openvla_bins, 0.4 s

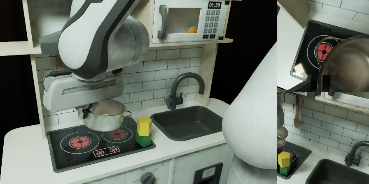R -134 54 596, -15 89 44, 75 -19 64, 5. Camera 397, 4 -92 -39

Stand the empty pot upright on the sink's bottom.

166 117 143 128 142 131 0
